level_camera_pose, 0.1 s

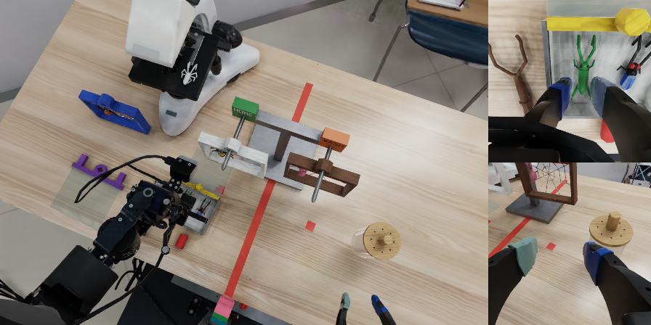R 196 649 -61, -3 25 97, 100 1 3, 42. L -140 798 121, 7 99 12, 91 -2 -41, 18. Camera 820, 0 96 26, 100 0 0
R549662235497525597600501503042 L465699280507599512591498459018

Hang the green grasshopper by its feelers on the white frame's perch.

R549662235496526597600501503040 L465701280508599512591498459017
